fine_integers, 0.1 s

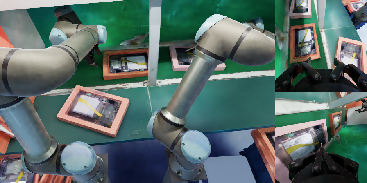R 669 -474 121, 37 65 -66, 26 61 75, 3. L 534 163 174, -6 -34 -94, -98 17 0, 87. Camera -260 25 942, 59 -6 -80, -10 -100 0
66914,-47394,12051,5780,25996,11446,253,53440,16348,17430,18336,-21871,3233,8717

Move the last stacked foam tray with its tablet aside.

66495,-48339,11135,5787,25994,11467,0,53456,16339,17435,18337,-21880,3225,8757
